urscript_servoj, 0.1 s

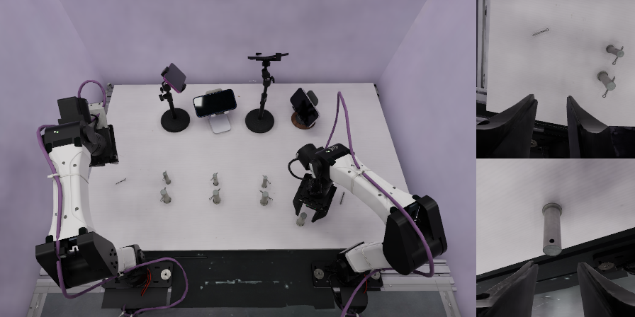R joints 27 80 56 -68 0 53, 158 -192 88, -4 -1 -100, -46 -89 2, 40. L joints 15 74 79 -66 2 3, 266 372 222, 49 10 -87, 21 -98 0, 30. Camera -183 13 960, 52 0 -85, 0 -100 0
servoj([0.4660, 1.3994, 0.9812, -1.1952, -0.0051, 0.9314]) # right
rq_move(136) # right
servoj([0.2595, 1.2920, 1.3794, -1.1439, 0.0326, 0.0483]) # left
rq_move(166) # left

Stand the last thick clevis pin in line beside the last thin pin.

servoj([0.4631, 1.4252, 0.9454, -1.1068, -0.0002, 0.9199]) # right
rq_move(133) # right
